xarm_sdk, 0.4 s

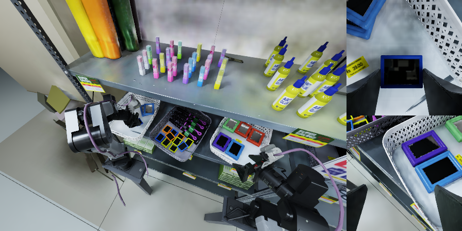R 163 -209 150, 67 65 -34, 70 -72 0, 87. L 243 376 47, 62 -44 -65, -55 -83 3, 52. Camera -120 1 700, 58 22 -79, 35 -94 0
right.set_servo_cartesian([163.3, -209.1, 150.3, -179.2, -70.1, 43.3])
right.set_gripper_position(847)
left.set_servo_cartesian([243.3, 376.4, 46.5, 177.0, -49.7, -31.2])
left.set_gripper_position(505)

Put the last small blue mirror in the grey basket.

right.set_servo_cartesian([161.5, -208.0, 141.7, -178.4, -70.1, 43.7])
right.set_gripper_position(846)
left.set_servo_cartesian([250.4, 382.6, 58.9, 180.1, -50.9, -34.0])
left.set_gripper_position(104)
